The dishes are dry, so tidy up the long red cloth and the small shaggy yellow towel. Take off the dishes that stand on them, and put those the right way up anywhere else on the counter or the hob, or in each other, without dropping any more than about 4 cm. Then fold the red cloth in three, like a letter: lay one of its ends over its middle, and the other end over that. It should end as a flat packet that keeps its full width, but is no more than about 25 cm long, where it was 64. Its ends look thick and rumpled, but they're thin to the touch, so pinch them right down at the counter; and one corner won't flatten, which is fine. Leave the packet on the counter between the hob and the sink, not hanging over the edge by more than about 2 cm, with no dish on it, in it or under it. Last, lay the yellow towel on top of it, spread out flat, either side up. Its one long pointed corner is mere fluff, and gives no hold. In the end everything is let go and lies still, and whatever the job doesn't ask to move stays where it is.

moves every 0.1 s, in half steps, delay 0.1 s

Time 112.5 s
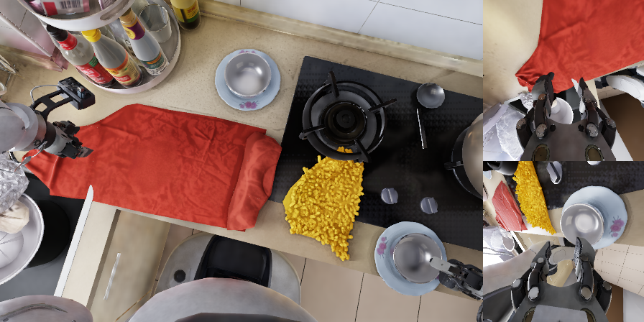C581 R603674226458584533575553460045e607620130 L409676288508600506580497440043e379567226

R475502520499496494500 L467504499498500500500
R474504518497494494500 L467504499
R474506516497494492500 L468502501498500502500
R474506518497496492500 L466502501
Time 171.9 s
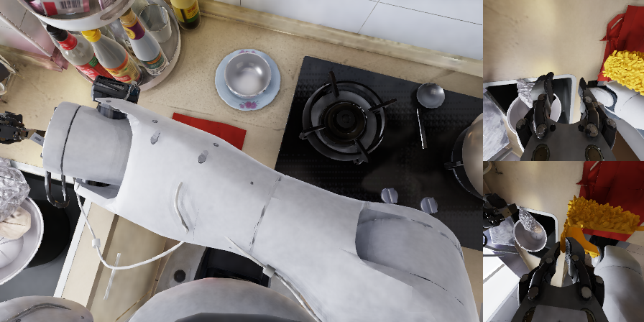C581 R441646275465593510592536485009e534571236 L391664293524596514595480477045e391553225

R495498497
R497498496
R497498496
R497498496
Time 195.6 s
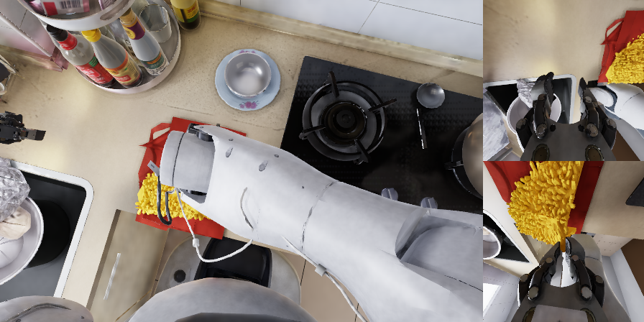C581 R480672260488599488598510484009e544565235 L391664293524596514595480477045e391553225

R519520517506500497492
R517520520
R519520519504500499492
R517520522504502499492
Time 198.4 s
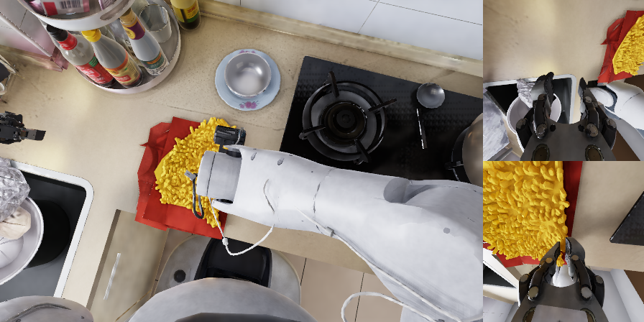C581 R492696268494600505598507484013e550579244 L391664293524596514595480477045e391553225

R502502500501500504529
R502502500501500504510e521510507
R500474502e526494498
R496448499499502504500
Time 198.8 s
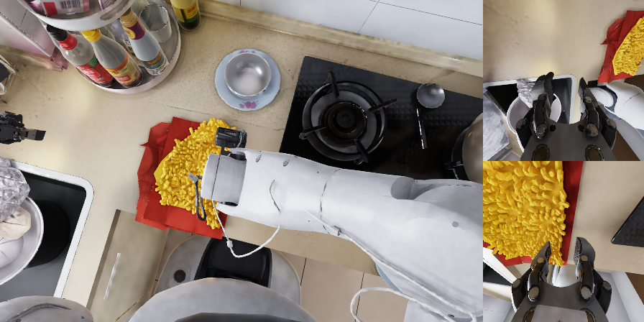C581 R493696267492600505598509484045e552579244 L391664293524596514595480477045e391553225

R473442510
R460452514503500504500
R440470519503498506500
R432484518
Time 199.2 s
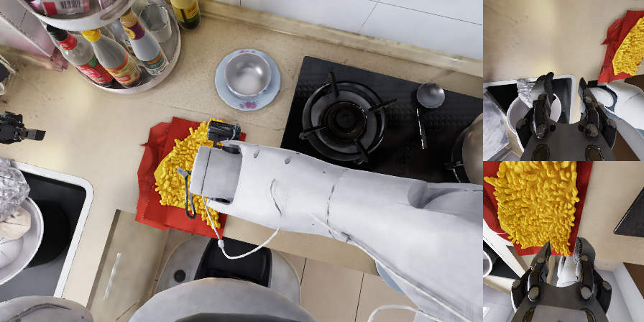C581 R487687269489599505598512483046e552576243 L391664293524596514595480477045e391553225

R442492515
R441500513501500504500
R444506515
R461506508
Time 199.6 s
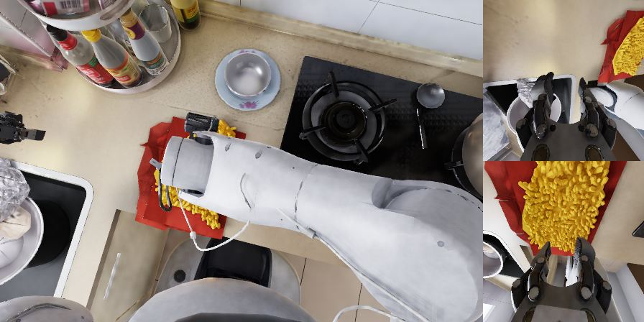C581 R475685272487599506598514483046e544579243 L391664293524596514595480477045e391553225

R468510505502498502500
R471514506503500504500
R473516506
R484510504
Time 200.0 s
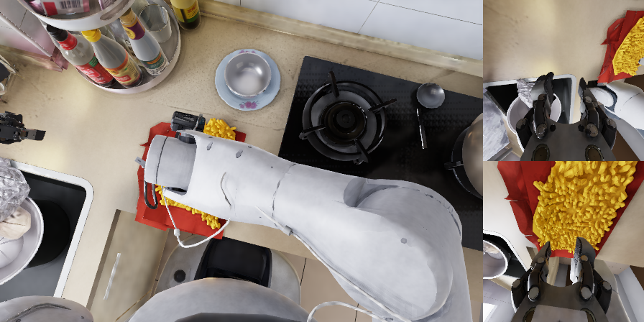C581 R468687273485599506597516484046e539582244 L391664293524596514595480477045e391553225

R489508506
R489508506
R489510506
R488510504500498502500e499522508
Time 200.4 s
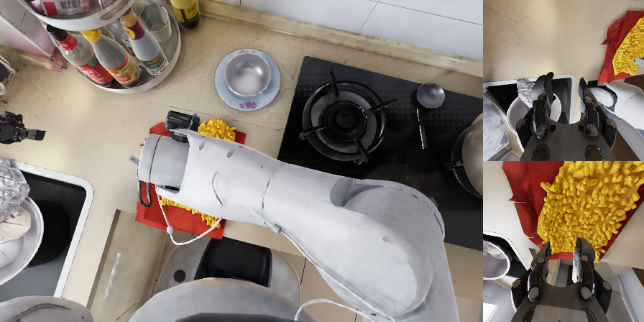C581 R465689274485599506597516484046e537585244 L391664293524596514595480477045e391553225

R488510504e503522508
R486508502
R491504505
R496502503
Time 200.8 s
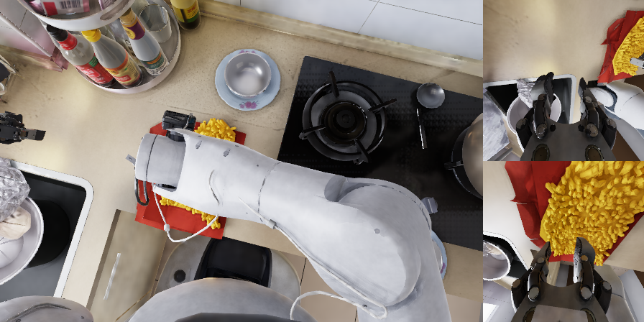C581 R462690275484598506597517484046e536588245 L391664293524596514595480477045e391553225

hold
hold
hold
hold
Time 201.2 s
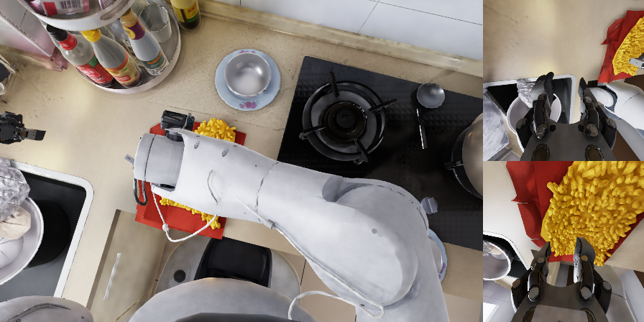C581 R462690275484598506597517484046e535588245 L391664293524596514595480477045e391553225

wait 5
R500506500
R500512500
R500516498
R500514500
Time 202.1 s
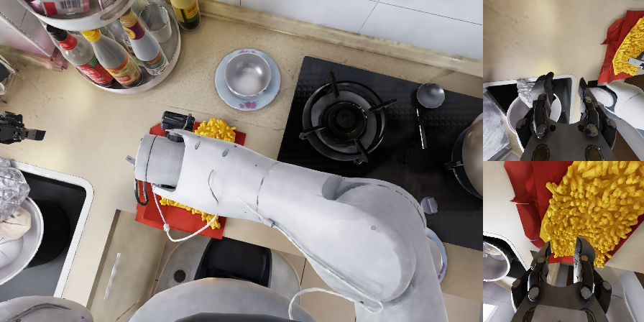C581 R462692275484598506597517485046e536590245 L391664293524596514595480477045e391553225

R500514500
R500514502
R500516500
R500514500
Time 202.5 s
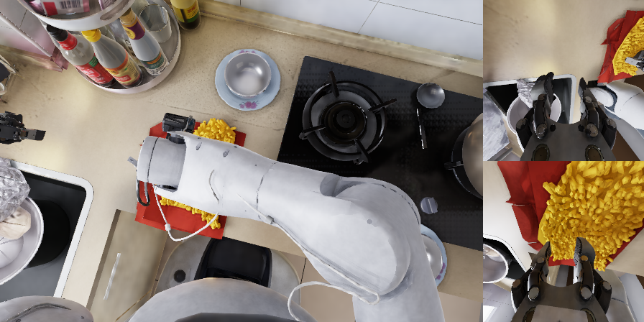C581 R462695275484598506597517485046e536592246 L391664293524596514595480477045e391553225

R502512500
R502512502
R500512502
R498512502
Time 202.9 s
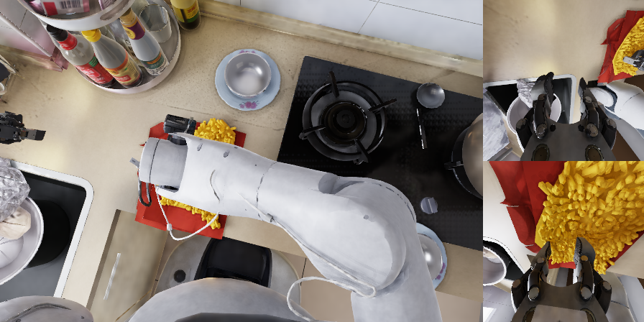C581 R462697275484599506597517485046e536594246 L391664293524596514595480477045e391553225

R500512500
R500512500
R500514500
R500500500
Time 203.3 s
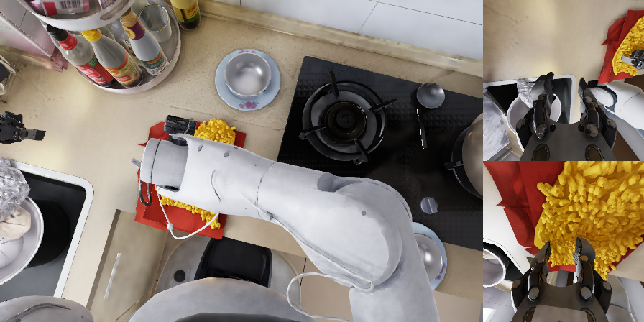C581 R462699275484598506597517484046e536596247 L391664293524596514595480477045e391553225

R500500500
hold
hold
R501502506
R504502514
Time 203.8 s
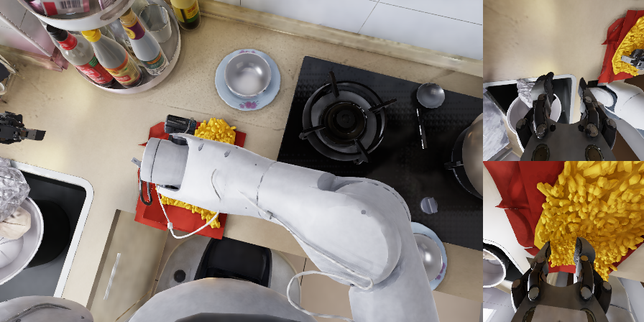C581 R462699276484598506597517484046e536597247 L391664293524596514595480477045e391553225

R505502518
R504502516
R504502512
R506502511
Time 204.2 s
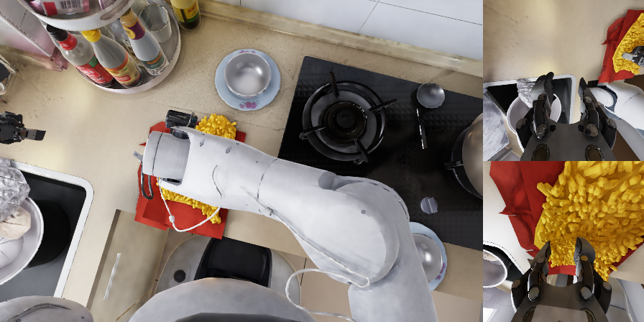C581 R462699278484598506597517484046e536598247 L391664293524596514595480477045e391553225

R506502513
R504502512
R501502506
hold
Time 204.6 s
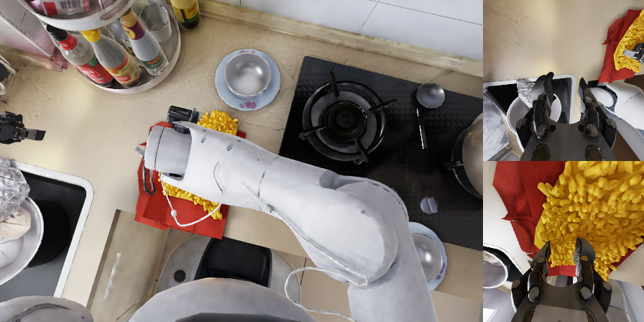C581 R463699281484598506597517484046e536598247 L391664293524596514595480477045e391553225

hold
hold
R499500492
R498500486
R495500481
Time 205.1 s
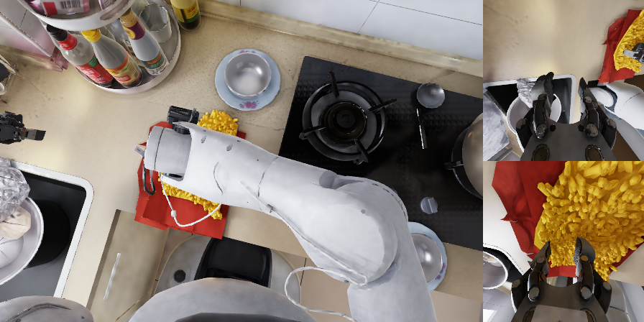C581 R463699280484598507597517484046e536599247 L391664293524596514595480477045e391553225

R495500479
R495500479
R495500479496500501500
R495476481
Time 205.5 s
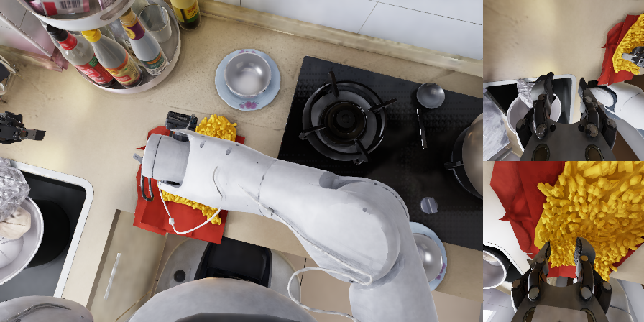C581 R462699277484598507597517484046e536598247 L391664293524596514595480477045e391553225

R496454484e501456492
R493452481e500452490
R494460475
R491476453498498502472
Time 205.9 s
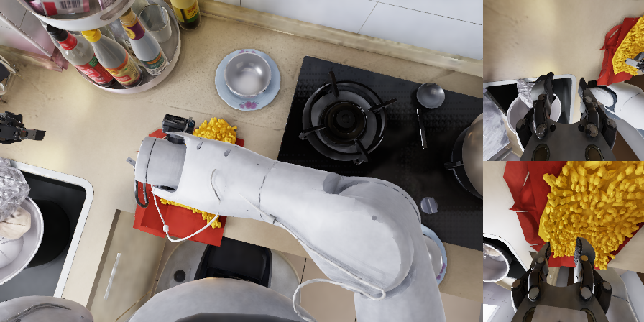C581 R461693272484599505597516483046e537592246 L391664293524596514595480477045e391553225

R490486445498498502472
R489494437498498500483
R487494439
R490496461
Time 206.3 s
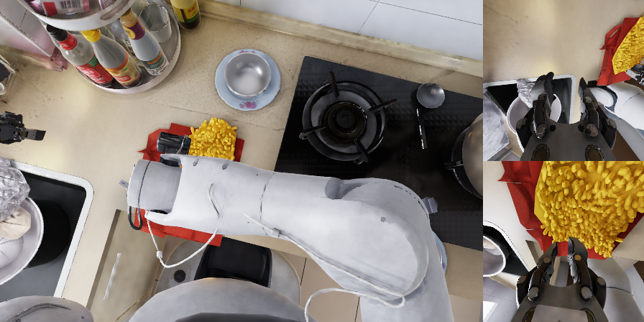C581 R460691261484599504597516484019e538589246 L391664293524596514595480477045e391553225

R492502471
R490508473
R491508469
R493504479
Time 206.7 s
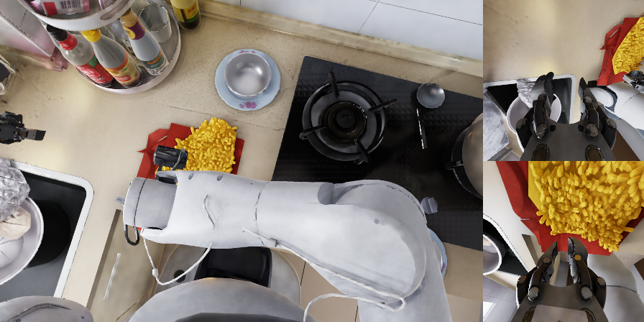C581 R459692255484599504597516484019e536589245 L391664293524596514595480477045e391553225

R494506487
R492508489
R494512487
R496512486
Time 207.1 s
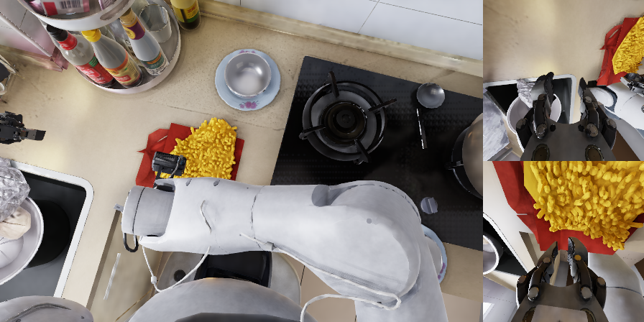C581 R458693252484599504597516484019e535590245 L391664293524596514595480477045e391553225

R496510486
R496510488498500502500
R495508491
R497504496
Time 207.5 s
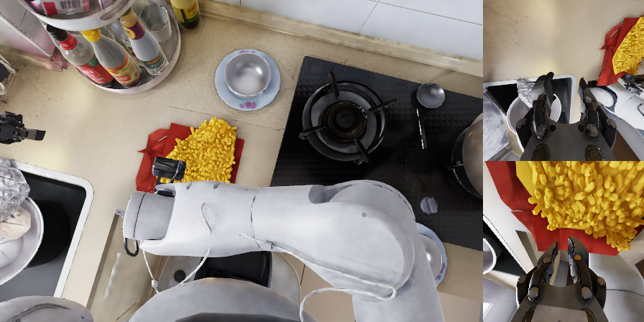C581 R457696250483599503597517484019e535592246 L391664293524596514595480477045e391553225

hold
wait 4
R500506498
R502510498
R501514496
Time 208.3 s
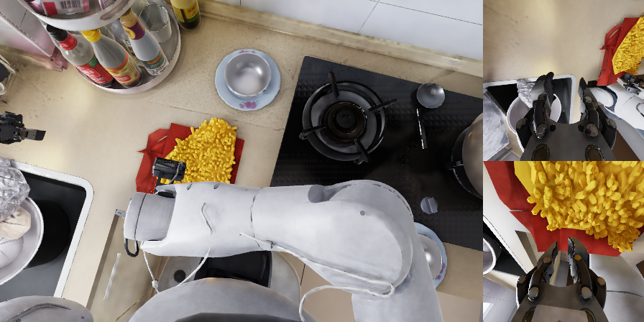C581 R457696250483598503597517484019e536593246 L391664293524596514595480477045e391553225

R499510496
R499510496
R499512496
R499514496
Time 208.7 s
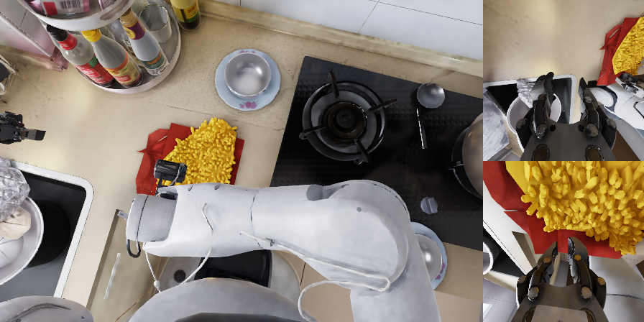C581 R457699249483598503597517484019e536595247 L391664293524596514595480477045e391553225

R499510496
R500508498
R500510500
R500512500
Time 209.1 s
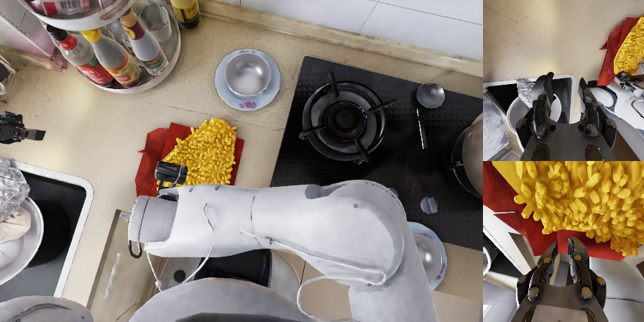C581 R457701249483598503597517484019e536597247 L391664293524596514595480477045e391553225

R500512500
R500512500
R500500500
R500500500
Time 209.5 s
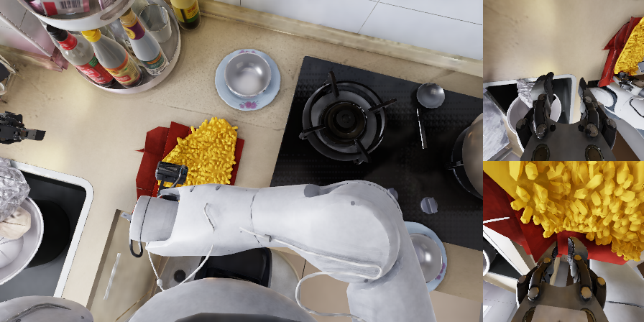C581 R457703249483598503597518484019e536599247 L391664293524596514595480477045e391553225

hold
hold
R503500508
R504500516
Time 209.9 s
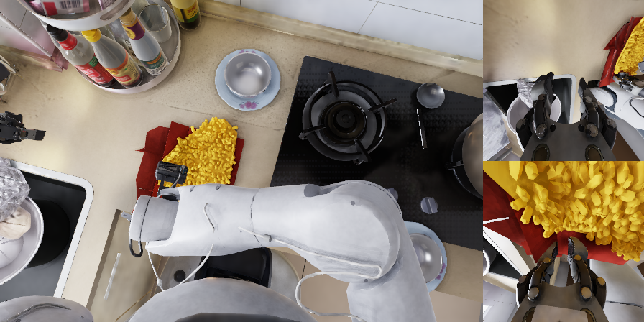C581 R457702249483598503597518484019e536599247 L391664293524596514595480477045e391553225

R508502523
R508502525
R509502521e495486497
R507502517e495484497
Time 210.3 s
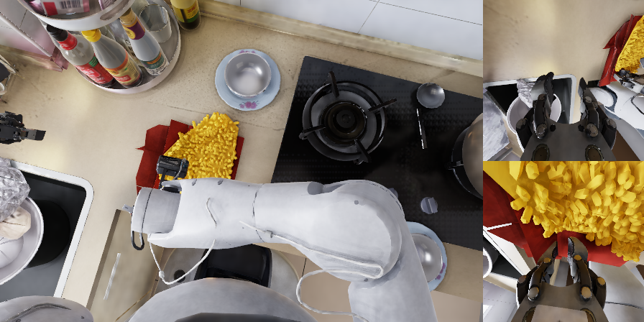C581 R457702252482598503597518484019e536599247 L391664293524596514595480477045e391553225

R507500519
R507500517
R509500517
R509500517
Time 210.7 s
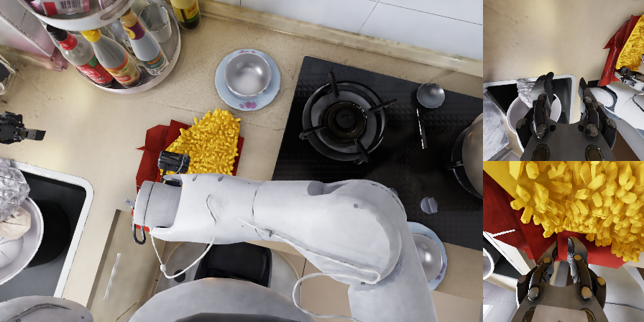C581 R458702255482598503597518485019e536598247 L391664293524596514595480477045e391553225

R506502511
R505502505
R505500503
hold
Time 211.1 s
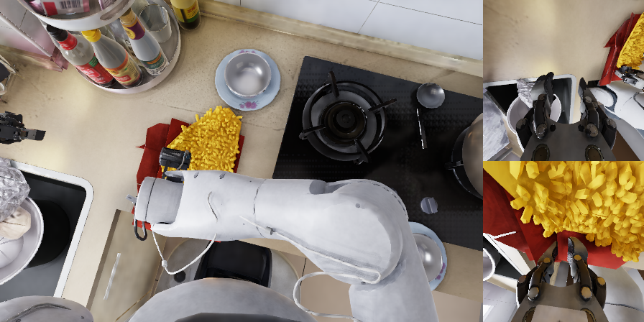C581 R458702257482598503597518484019e536598247 L391664293524596514595480477045e391553225

hold
hold
hold
hold
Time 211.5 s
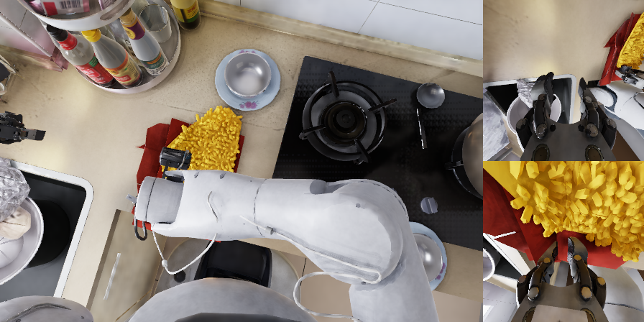C581 R459702257483598503597518484019e536598247 L391664293524596514595480477045e391553225

hold
hold
hold
hold
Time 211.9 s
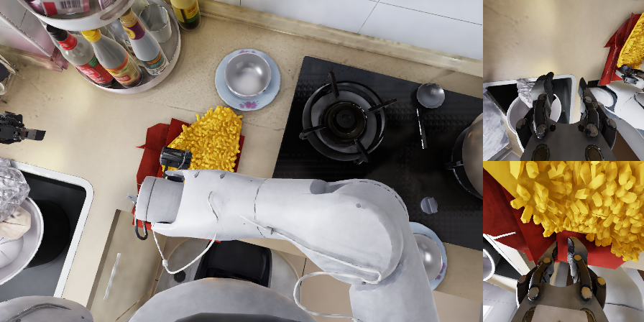C581 R459702257483598503597517484019e536598247 L391664293524596514595480477045e391553225

hold
hold
hold
hold
R502490500 L500500500498502498500
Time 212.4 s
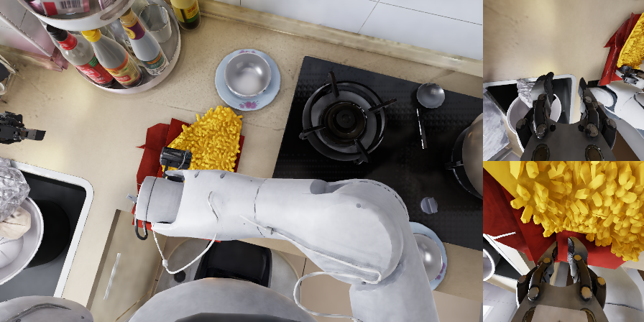C581 R459702257483598503597517484019e536597247 L391664293524596514595480477045e391553225

R504478499
R502468498 L500502500495500497500
R500466498502500500500e499468494 L500502500493502497500
R498472500e495472493
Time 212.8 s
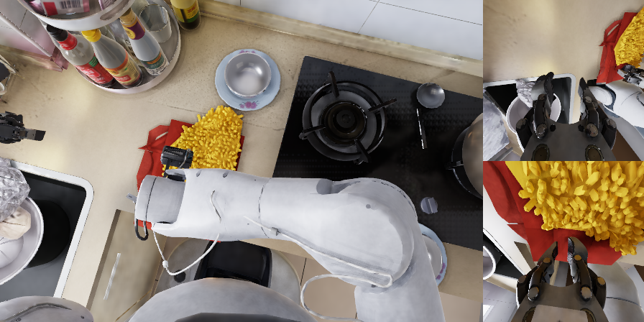C581 R461699257484599503597516484019e538595247 L391664293525596512595478477045e390553226

R503476506 L500500500495502497500
R509476505 L502500498493502497500
R513476508500500500500 L500500500495502497500
R513476508 L502500500495502497500
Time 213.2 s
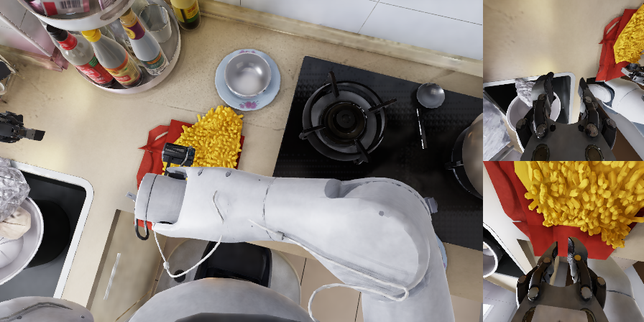C581 R463694258485599504598516484019e539590246 L391664293526596509594476476045e390554228

R511478506
R511484506500500500527 L507504491495502497467
R513488508500500498527e503480495 L513508482495502497467
R516488510500500500517e503478493 L517510477496502499479
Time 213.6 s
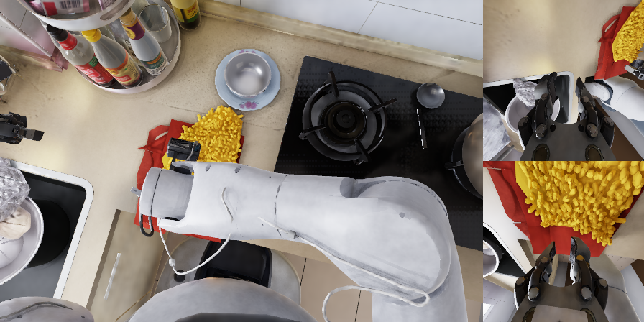C581 R466691260486599504598515484035e542587246 L392664292528596506594474476026e390555228

R518490513 L515510476496502499495
R518492513 L515508478
R516490512 L515510476
R516490512500500500500 L515508476498502498500
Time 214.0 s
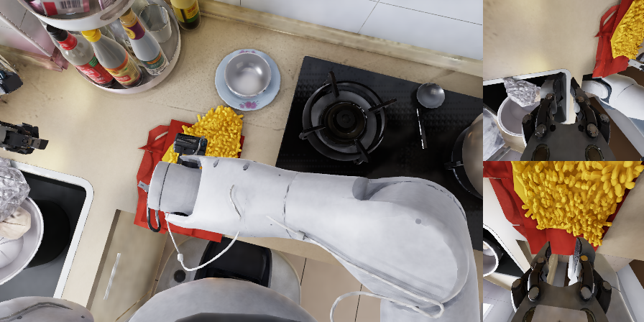C581 R470690262486599504598514484045e544584246 L395667287529596504593473476013e390554227

R511492508e501482494 L511506482
R513494508e499482492 L512506484498502498500
R516496512 L513508480496500499500
R516496512502500500500 L515510476
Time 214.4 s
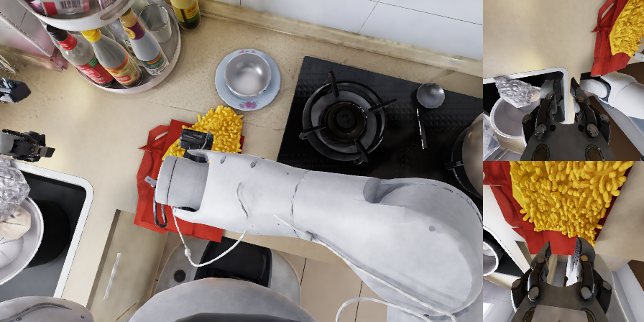C581 R474688264487599504598514484045e545581245 L398668283530595502593471476013e391553226

R514496512 L515510478498502498500
R514496510 L515508476495502497500
R514496512500500500500 L515508478
R514496512e499486494 L517508477
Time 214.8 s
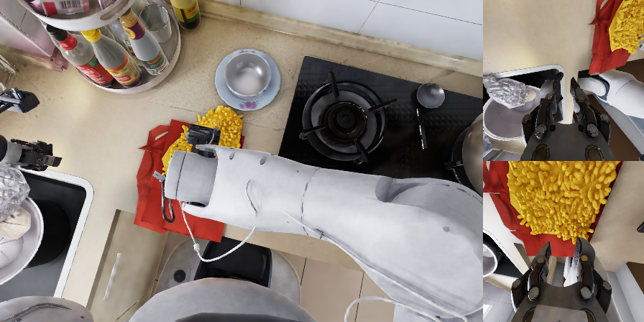C581 R478688267488599504598513484045e548580245 L401670278531595500592469476013e391553225

R512496510e497486492 L511506482498502498500
R512500510 L511506482
R509502509500500500500 L513510480496502499500
R509502509 L517510475
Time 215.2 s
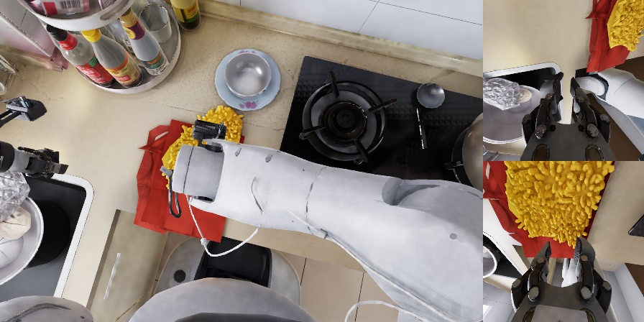C581 R481688269488599504598512484045e548578244 L404672274532595498592468476013e391552225

R510502511500500500500 L515510476496502499500
R510504511 L517510475
R510504511 L515510478498502498500
R510504511500500500500 L515508476
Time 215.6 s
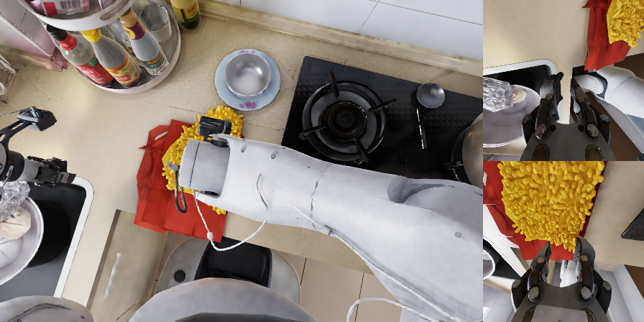C581 R484689271489599505598511484045e549578244 L407674270533594496591467476013e391552224

R507502507 L511506482498500498500
R505504507 L513506482496500499500
R507506509 L515508480
R510506511 L517510477495502497500e493506495
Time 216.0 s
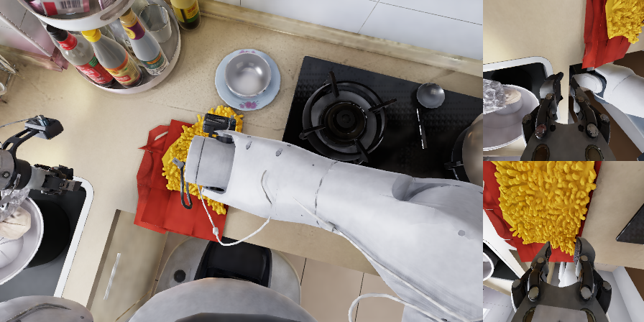C581 R486689273490599505598511484045e550579244 L410676266534594494591466476013e391552224

R510504511500500500500 L515510478e491506495
R510504511e498498498 L517510479
R510506511 L519510477498502498500
R510506513502500500500 L517510475495502497500
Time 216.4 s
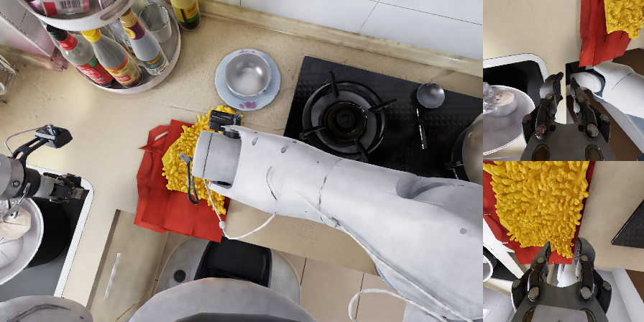C581 R489691275490599504598510484045e551579244 L414678261535593492590464476013e390552223

R503502508 L508506487
L510508486
R496500499 L515510482496502499500
R496500499 L521510477493502497500
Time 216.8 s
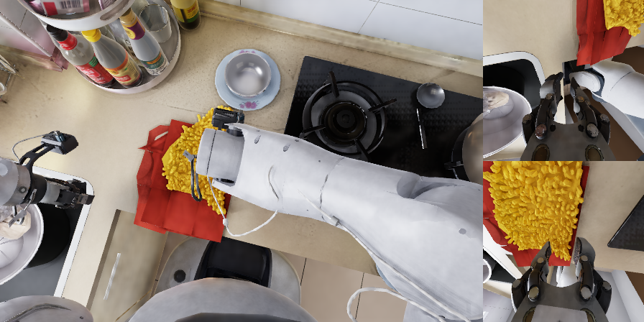C581 R491691277491599505598510484045e551579244 L416679258536593491590463476013e390553224

R496500499 L519512479
R496500499 L519512479495502497500
L521512477495502497500
L519512477496502499500
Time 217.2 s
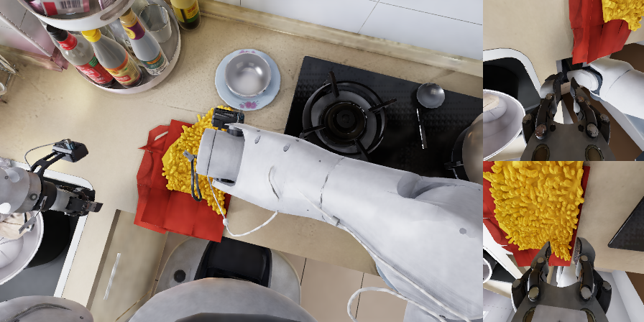C581 R490691277491599505598510484045e551579244 L420682254537592488589461477013e389554225

L521510479495502497500
L521510481495502497500
L521512481495502497500
L521512479495502497500
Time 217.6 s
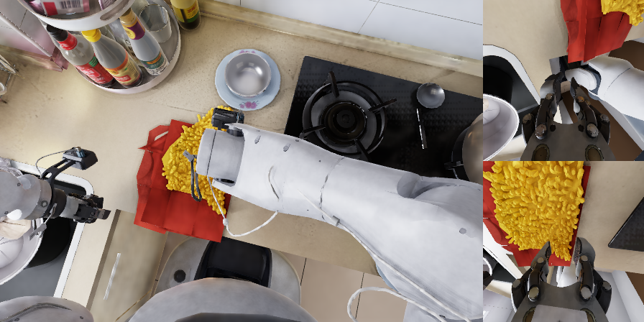C581 R490691277490599505598510484045e551579244 L424684250538591485588459477013e388555226

L518510483
L518510483496502499500
L519510481495502497500
L521510479495502497500
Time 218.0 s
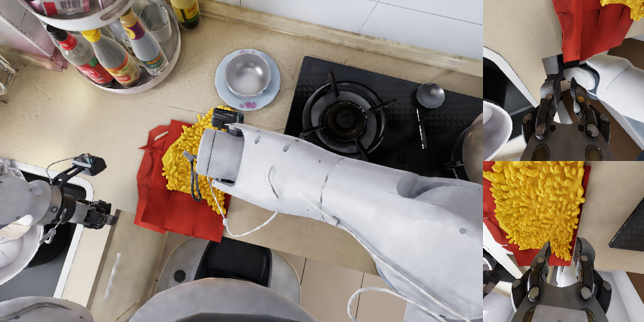C581 R490691277490599505598510484045e551579244 L428686246539590483588458478013e387557227

L521512481495502497500
L521512481495502497500
L518510483
L518508483496502499500
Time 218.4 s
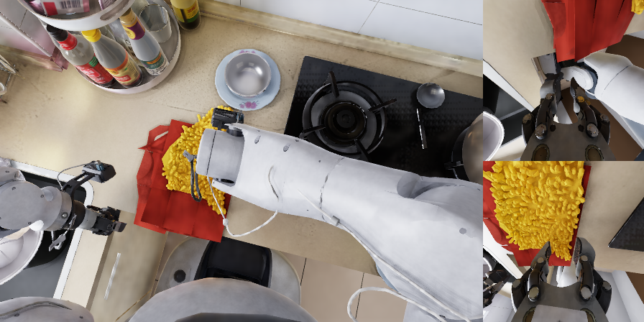C581 R490691277490599505598510484045e551579244 L431688243540589480587456478013e385560229

L519510481495502497500
L521510481495502497500
L519510481495502497500
L518510483
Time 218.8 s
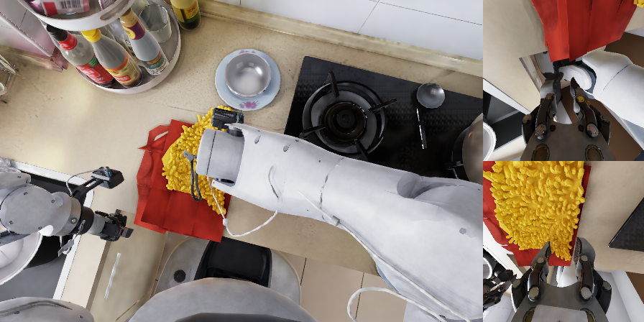C581 R490691277490599505598510484045e551579244 L435690239541588478586454478013e384563230

L516508485496502499500
L514506488
L512506488
L510506488495502497500
